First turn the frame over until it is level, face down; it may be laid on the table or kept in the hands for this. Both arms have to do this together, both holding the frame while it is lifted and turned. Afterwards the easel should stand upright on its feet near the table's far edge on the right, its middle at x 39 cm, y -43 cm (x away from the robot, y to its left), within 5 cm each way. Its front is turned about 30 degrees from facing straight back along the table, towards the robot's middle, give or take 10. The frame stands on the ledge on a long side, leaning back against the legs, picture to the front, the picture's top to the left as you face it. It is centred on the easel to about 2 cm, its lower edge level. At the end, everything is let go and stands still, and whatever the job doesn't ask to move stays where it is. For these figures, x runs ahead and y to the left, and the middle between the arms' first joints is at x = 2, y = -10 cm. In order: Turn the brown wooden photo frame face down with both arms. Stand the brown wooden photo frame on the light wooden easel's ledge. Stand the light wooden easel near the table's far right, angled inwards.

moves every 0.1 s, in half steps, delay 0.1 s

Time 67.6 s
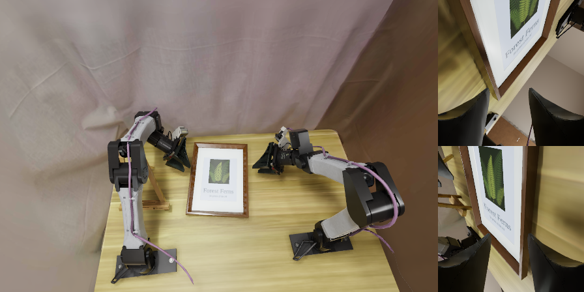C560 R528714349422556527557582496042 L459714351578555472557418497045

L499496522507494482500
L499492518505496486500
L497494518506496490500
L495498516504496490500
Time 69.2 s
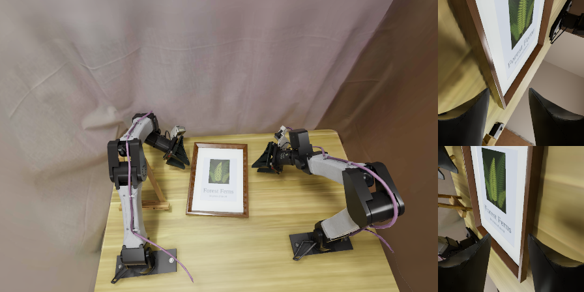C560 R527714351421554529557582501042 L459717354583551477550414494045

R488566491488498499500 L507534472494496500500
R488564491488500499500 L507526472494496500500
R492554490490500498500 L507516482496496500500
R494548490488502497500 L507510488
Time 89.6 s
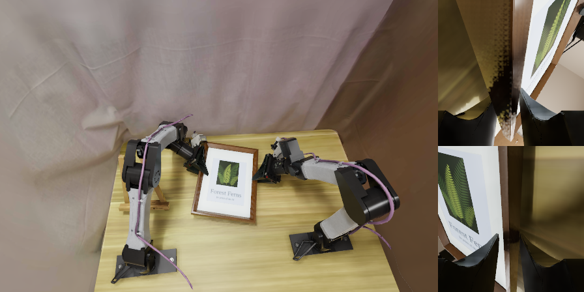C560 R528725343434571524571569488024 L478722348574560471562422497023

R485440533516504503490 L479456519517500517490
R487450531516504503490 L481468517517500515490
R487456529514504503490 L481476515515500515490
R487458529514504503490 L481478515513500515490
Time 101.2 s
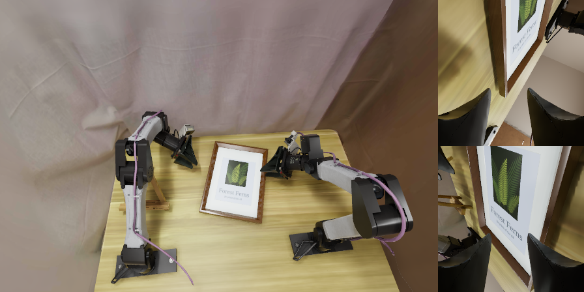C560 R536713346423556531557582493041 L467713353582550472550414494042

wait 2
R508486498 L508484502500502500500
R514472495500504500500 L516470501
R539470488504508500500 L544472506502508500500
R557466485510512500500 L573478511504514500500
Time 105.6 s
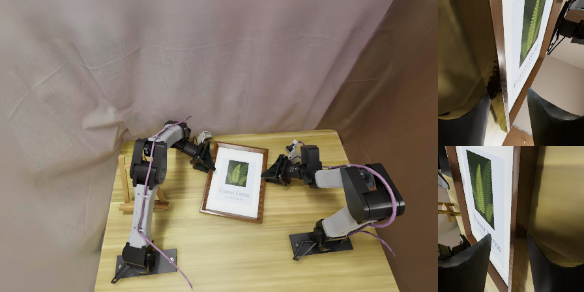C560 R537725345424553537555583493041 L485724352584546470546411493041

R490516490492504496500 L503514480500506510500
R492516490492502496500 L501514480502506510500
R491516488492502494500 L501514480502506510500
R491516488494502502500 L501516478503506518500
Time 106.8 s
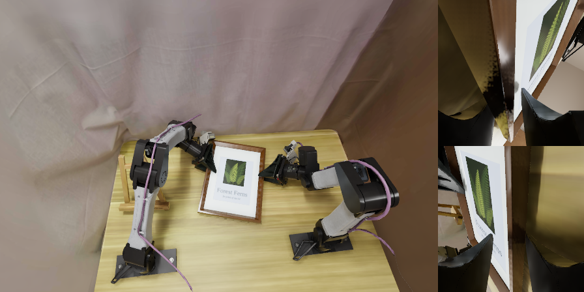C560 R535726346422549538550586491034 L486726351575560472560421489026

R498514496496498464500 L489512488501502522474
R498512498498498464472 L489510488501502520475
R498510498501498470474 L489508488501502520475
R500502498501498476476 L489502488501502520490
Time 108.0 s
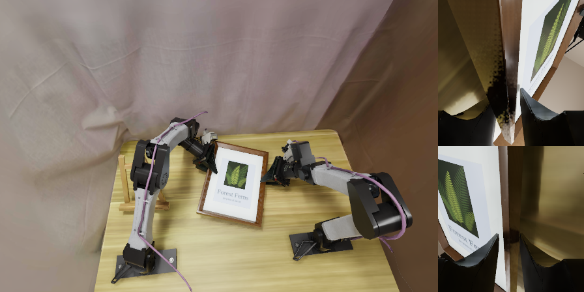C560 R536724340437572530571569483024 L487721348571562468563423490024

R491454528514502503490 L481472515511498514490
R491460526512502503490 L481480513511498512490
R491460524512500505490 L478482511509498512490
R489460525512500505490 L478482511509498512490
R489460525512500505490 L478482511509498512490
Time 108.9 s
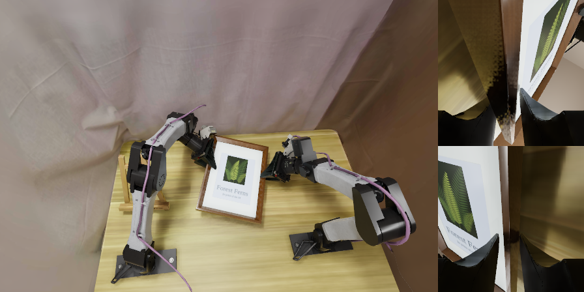C560 R536719343437570533571570487023 L487714350570565472564425487024

R496492506 L490518496498502508490
R496492506 L490518496498500508490
R496492506 L490518496498500508490
R498492506 L492518496498502506490
R498492504 L492518496498500506490
R498492504 L492518498498500506490
R498492504 L492516496498502506490
R496492504 L492516496498502506490
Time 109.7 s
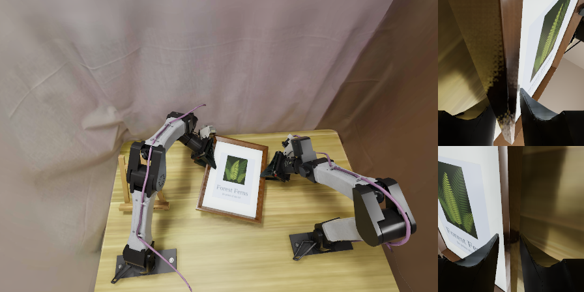C560 R536719343437570533571569487023 L486714350570565472565425487024

R496492502 L492516496498502506490
R496494502 L492516496498500506490
R496494502 L494516496498500506490
R498494502 L494516496498500506490
R498494502 L494514496498502506490
R498494500 L494514496498502506490
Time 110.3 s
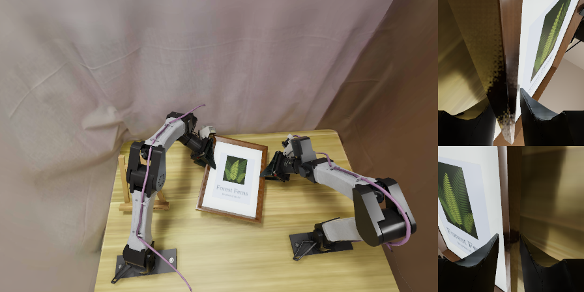C560 R535718344437570534571570487023 L486715350570565472565425487024

R498494500 L496514498
R498494500 L496514498
R498496500 L496514498
R498496500 L496514498
L496514498
L496514498
L496514498
L496514498
L496514498
L496514498
R498494498503498520514 L496514498
R496490498508496538500 L496514498
R495502486502496534500 L500512496498502504475
R500554446480492511490 L522492491495502488477
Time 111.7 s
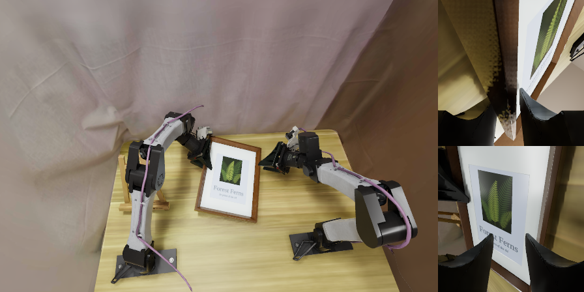C560 R532704353423545545552586502036 L481719351563573473573432487023

R507604434465496490490 L530480497499502482478
R512608449471500479494 L528480497499502482478
R516610457475502475500 L526480497497500482490
R520614459475504473500 L522480499497500484490
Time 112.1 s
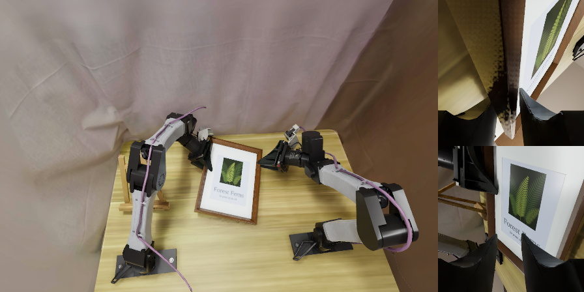C560 R530702350418541540545589500027 L483719350563572472572432486023

R522616461477504469473 L516480503499498484490
R522618461476504467473 L516480503499498486490
R522618463476504465489 L514480503499496486490
R523608469480504465500 L514480503499496486490
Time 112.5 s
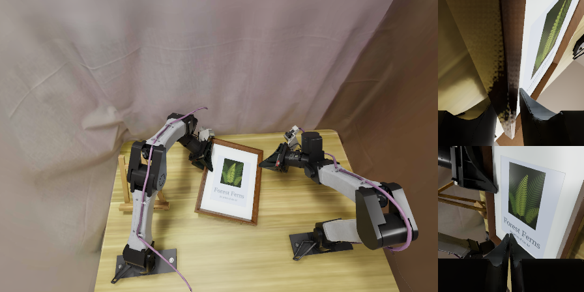C560 R531704348419544538546589496000 L483719350563572471572432486023

R523598473486504467500 L514480501497498488490
R523592477489504468500 L512480501497498488490
R521590477489504470500 L512482503499498488490
R521578481491504472500 L512482503500496490490
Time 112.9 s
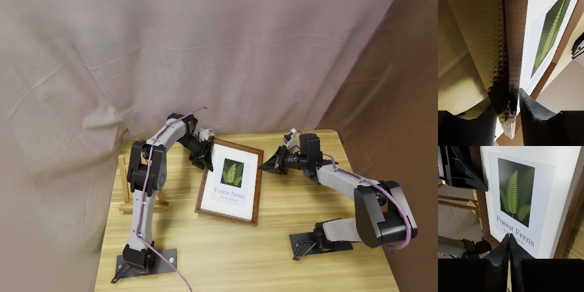C560 R531710346421550536551586492000 L483719350564571471570430486023

R518552491497504478500 L508484504500498492490
R514528503501504486500 L504488502
R510516506502504490500 L502492506
R506510502500504494500 L500492506
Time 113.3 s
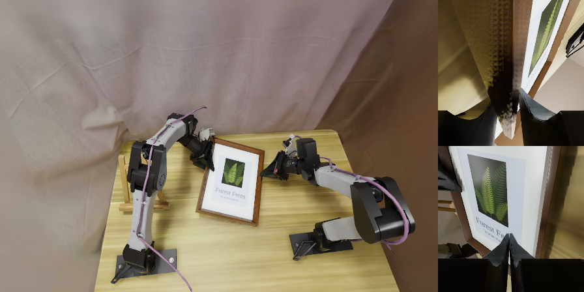C560 R533715345425556535557582491000 L485718350567568470568428487023

R504506500 L498494506
L496498504
hold
R498496500
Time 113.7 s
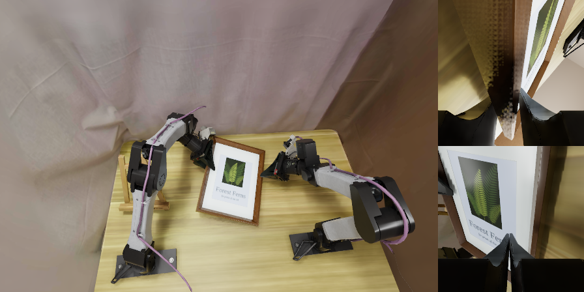C560 R534717345427558536559580490000 L485717350568567471567427487022

R498496500
R498496500
R498496500
R498496500
R498496500
R498496500
R498496500
R498502500 L498508500
R498508500 L498512500
R498520500 L498524500
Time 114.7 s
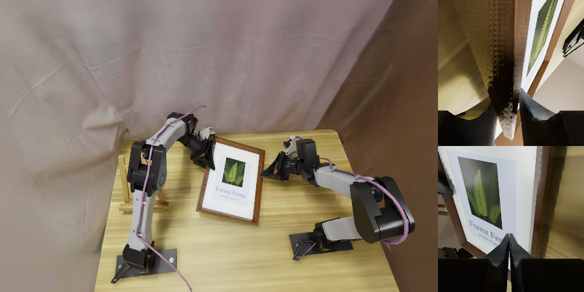C560 R534717345427558536559580490000 L485717350568567471567427487022

R500534498 L498536498
R500542494 L496548496
R500544494 L494558492
R500536496 L491558488494500506490
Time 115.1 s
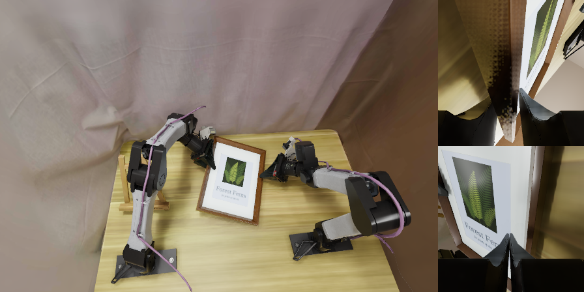C560 R533722345427557537559581491000 L486718351570566473565426485022

R502530496 L489558486492500508490
R502516496498500500530 L487550487492500510514
R500506498498500500530 L487544487494500510508
R508504496498500498534 L481540487494500510518
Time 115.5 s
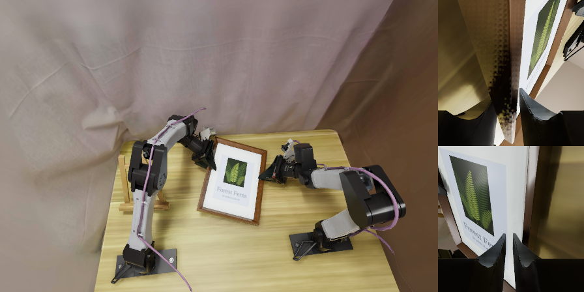C560 R532723345425555536556582491017 L486720352570566473565425485028

R522518495496502492514 L479530487492500508510
R532520499498504490509 L475524489492500506507
R540524498499504488500 L468522493492500504500
R548520500501504488500 L460520498494500502500
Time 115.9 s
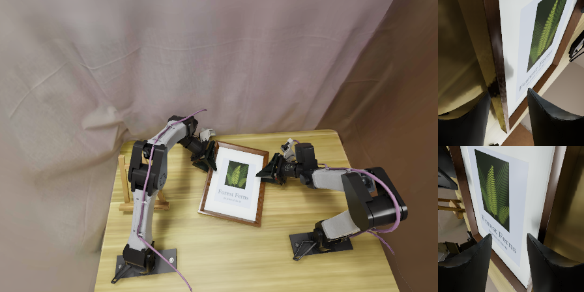C560 R532721343422553534553584491040 L485721351568568472567427485042

R552518500503504486500 L454518506
R554510500503504486500 L456510508
R552502502505504486500 L458502508
R542482506509502488500 L470488505500502498500
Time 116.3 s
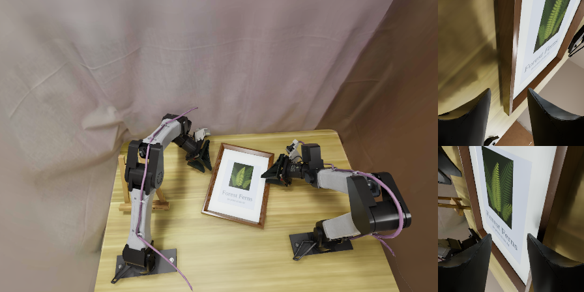C560 R537720341423554533553584487040 L480719351568567472567427487042

R529464515512500489500 L478476507500502496500
R521444523516500491500 L486466507500502492500
R516426533518502495500 L490460510499500488500
R516424535520502497500 L492464510499500484500
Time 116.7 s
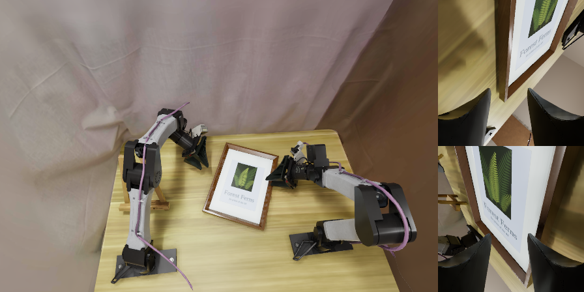C560 R541717338425558531556581484041 L477712352570565470565425488042

R516430533516502497500 L493470512499500480500
R517448527514502499500 L493486512497500478500
R515458527514502499500 L493504512497502476500
R515478523514502501500 L493526512495502480500
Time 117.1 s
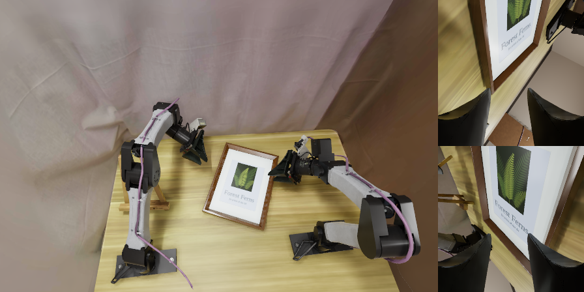C560 R543709340426558533557581485041 L477703353577557469556418489042

R513490521514500501500 L495538512497500482500
R511502520512500501500 L494548508499500488500
R507518514508498502500 L494552506500500494500
R506528506 L492556500
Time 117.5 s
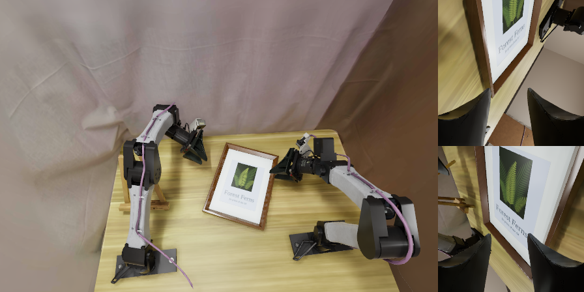C560 R543709342426557536557582489041 L478706355580551469550414488042

R506534498 L490560494492500500500
R506522500 L490552490490500500500
R506510502 L490542492490500500500
R506504502 L490536492492498500500
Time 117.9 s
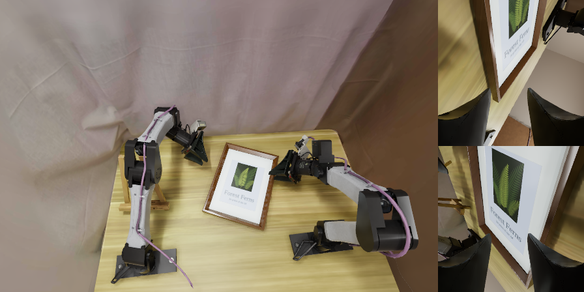C560 R543713342426557536557582488041 L478709355580551469549414487042

R506502504 L490534494494498500500
R506502504 L490532492492498502500
R506502504 L488528493492498502500
R504502502 L490524496494500502500
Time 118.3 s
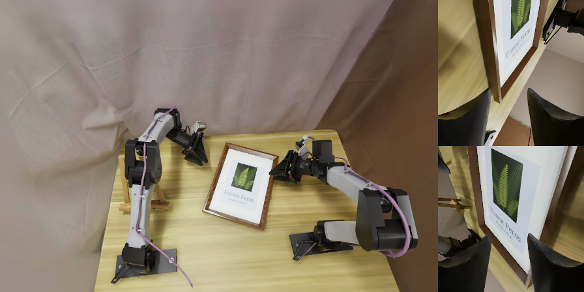C560 R544713342426557536557582488041 L478711355581550469549414488042

L492520496
L496512498
L498504498
hold
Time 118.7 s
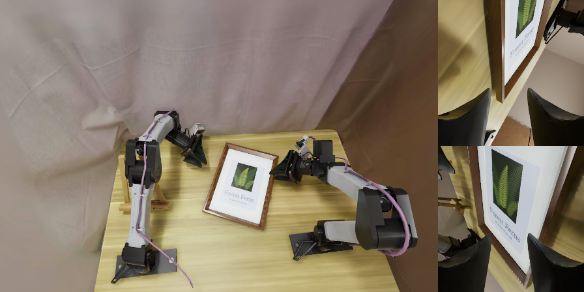C560 R544713342425556536556582490041 L477713354581550468549414491042

hold
R508486494500504502500 L508486500502504506500
R513470485502508504500 L516470499502508508500
R532470460504518510500 L544472500507516518500
R547476444507524516500 L568482503511524524500
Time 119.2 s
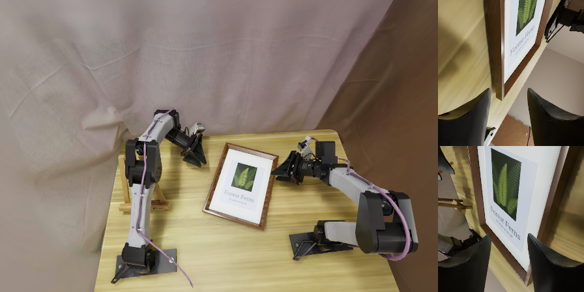C560 R546712341426555538555583488041 L477712355579552467551415489042

R536502452503518514500 L566510495507520520500
R515520471502506508500 L544534492501510514500
R499516486 L516528495498500510500
R498506494 L500514498494496508500
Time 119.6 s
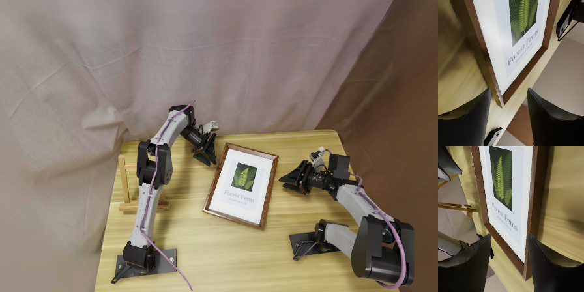C560 R552713334427550547549586484041 L486714354571559462555420478042

L500502496494498506500
hold
hold
L504498500
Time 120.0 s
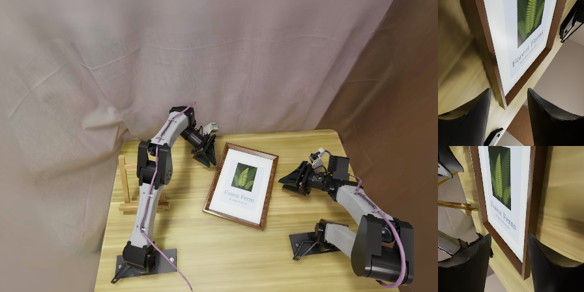C560 R551713334427550547548586484041 L485714354570560462557420479042

L504498500
L504498500
L504496500
L504496500
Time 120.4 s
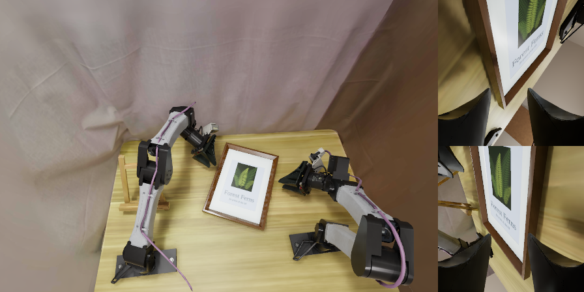C560 R551713334427550546548586484041 L485715354570561462558421480042

hold
hold
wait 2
R498510500 L500508498
R496520502 L502518494
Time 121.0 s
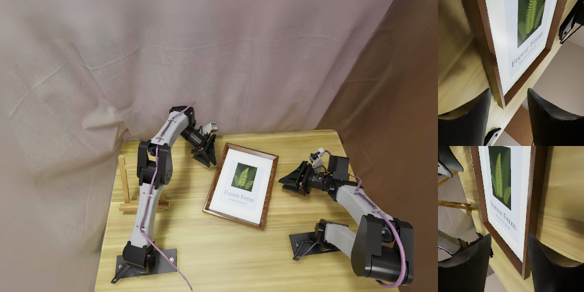C560 R552713334427549547549586486041 L485714354570561462558421480042

R490540498 L501534486500498500500
R488552495492500502500 L503542478
R484554491488500503500 L503532474
R484552491486502503500 L505516478500498498500
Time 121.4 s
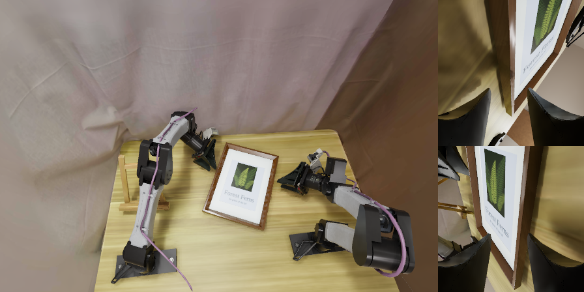C560 R551719335426547548549587490041 L485724352570561462559421483042

R488544493488502501500 L509506484
R492542492488504501500 L509504488
R494532496490504498500 L509508488
R492526496488504499500 L507510488
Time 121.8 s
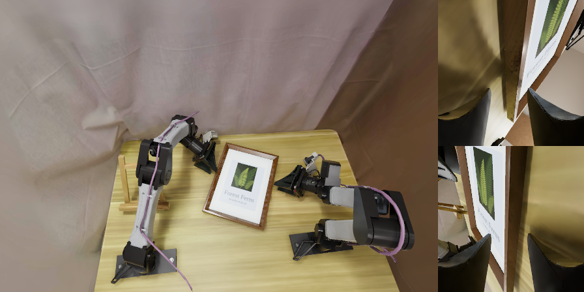C560 R549724335425547548548587489041 L486725352572559463558420485042

R490516498490504498500 L509510486504504502500
R490516496490504496500 L511510485504506504500
R488516499490504496500 L515510483504506504500
R486516501490504496500 L517510481504506504500
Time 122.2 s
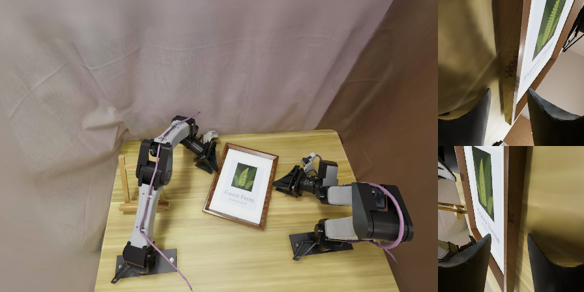C560 R547725336425546547547588489041 L488725351573558464557419486041

R482516503490506496500 L519510481504506506500
R480516503490506494500 L521510479504506506500
R482516503490508496500 L519510479504506506500
R486516503490508496500 L515510479504506506500
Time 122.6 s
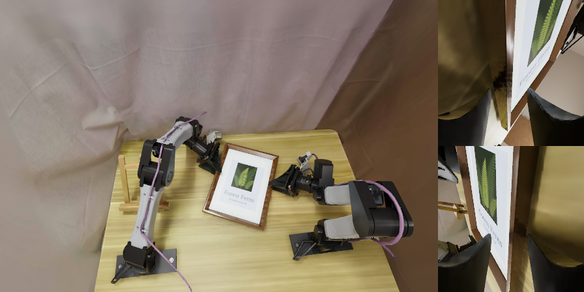C560 R544725336424546546547588490041 L491725351573557464556419485041

R492516502488508497500 L507510482504506506500
R492516500490506494500 L505510484504506506500
R494516498492506494500 L505510484504506506500
R494516498492504494500 L505510484504506506500
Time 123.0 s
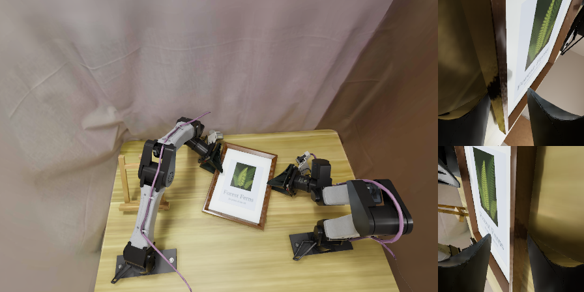C560 R542725337425546547547588488042 L492725350573558464557419485041

R496516498492504494500 L505510484504506506500
R496516498494504494500 L505510482504508506500
R498516498494504494500 L505510484502506504500
R498516498494504494500 L505510484502506504500
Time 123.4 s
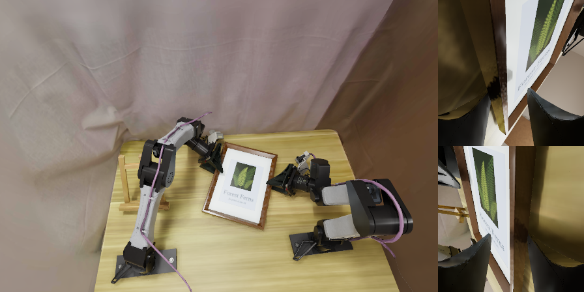C560 R542725337425547547547588488042 L492725350573559465557420484041

R500516498494504494500 L503510486500506504500
R500516498494504496500 L503510486
R500514498494502496500 L501510488
R502514496494502496500 L503510488
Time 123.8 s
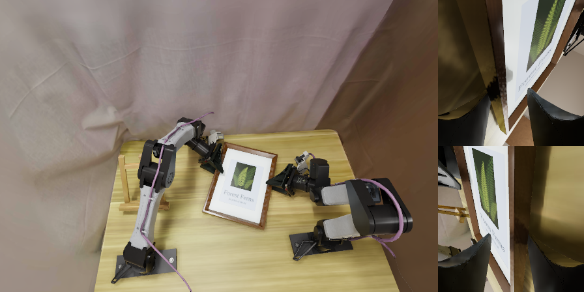C560 R541725337425547547547588488041 L492725350572559465558420483041

R502514496494502494500 L501510488
R502514496494502494500 L501510488
R502514496496502494500 L501510488
R502514496496502494500 L501510488
R502514496494502494500 L503510488
R502514496496502494500 L503510488
R502514496496502494500 L503510488
R502514496496502494500 L501510488
R502514496496502494500 L501510488
R502514496496502494500 L501510488
R500514498496502494500 L501510488
R498514498496502494500 L501510488
R500516498496502494500 L501510488
R502518498496502494500 L501510488
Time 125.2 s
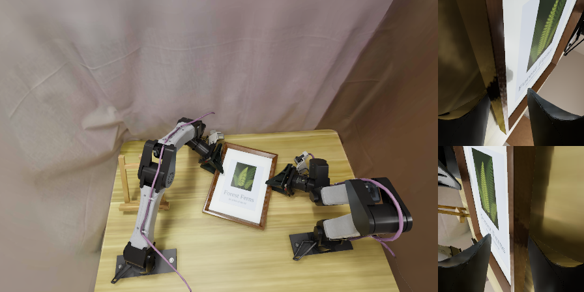C560 R541725337425547546546588487041 L493725350572560465558420483041

R504520498493504486489 L502512490500504504500
R506524498491504478489 L500512490500504506500
R508520502491502470490 L498516490500504508489
R508514510494502462500 L498518490502504510489
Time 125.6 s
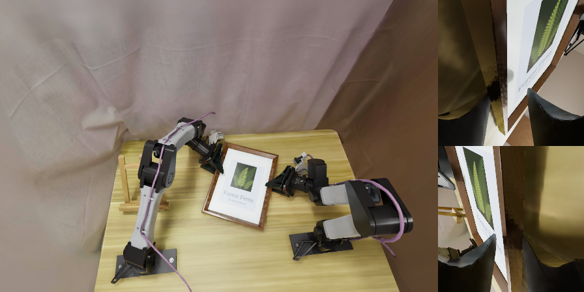C560 R540726336427552544550585483029 L493725350572560465558421483039

R510510510498502462472 L496518492503502514489
R513508513500502466473 L498514492503502514495
R513506515503504476477 L500510492503502514471
R513504517505504482477 L500508492501502514474
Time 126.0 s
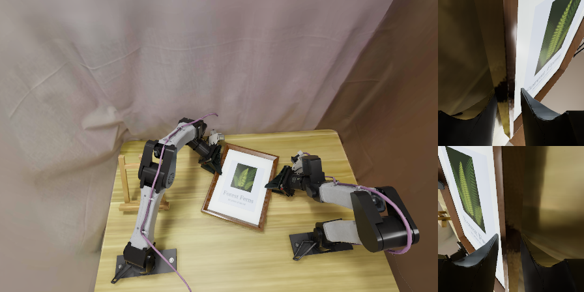C560 R540727335434564539561576479024 L492727350568565465562424480024

R513500515505504484477 L500498492500500510477
R513494515505504484490 L500492492500500510477
R513480517505504484490 L500478492500500508477
R511468518507502488490 L498466494500500508490
